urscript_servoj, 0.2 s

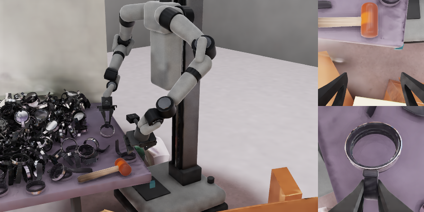R joints 7 58 -45 -123 -4 45 -22, 300 -126 86, 14 30 -94, 91 -40 0, 17. L joints -5 72 -25 -83 2 -26 -61, 379 363 165, -2 -50 -87, -100 4 0, 69. Torso joints 551. Base. Camera 969 1543 827, -47 -81 -34, -86 50 0
servoj([0.1237, 1.0143, -0.7848, -2.1541, -0.0719, 0.7938, -0.3764]) # right
rq_move(207) # right
servoj([-0.0937, 1.2498, -0.4339, -1.4469, 0.0281, -0.4616, -1.0720]) # left
rq_move(60) # left
set_torso([0.551])
set_base([0.000, 0.000, 0.0000])

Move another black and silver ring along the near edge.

servoj([0.1904, 1.0728, -0.8017, -2.1840, -0.0662, 0.7626, -0.3200]) # right
rq_move(255) # right
rq_move(56) # left
set_base([0.000, 0.000, -0.0002])
